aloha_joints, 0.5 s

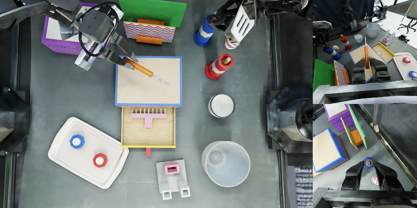R joints -53 -8 38 38 30 -49, 279 -181 137, 25 56 -79, 86 -51 -9, 25. L joints 42 7 24 -69 61 110, 140 42 182, -46 -74 -50, -85 53 0, 12. Camera -5 -1 700, 8 -3 -100, 0 -100 3
[0.739, 0.119, 0.417, -1.212, 1.067, 1.919, 0.20, -0.932, -0.135, 0.671, 0.662, 0.519, -0.850, 0.41]

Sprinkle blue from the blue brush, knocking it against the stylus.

[0.593, 0.033, 0.278, -0.820, 1.014, 1.347, 0.00, -0.933, -0.192, 0.601, 0.553, 0.621, -0.718, 0.42]
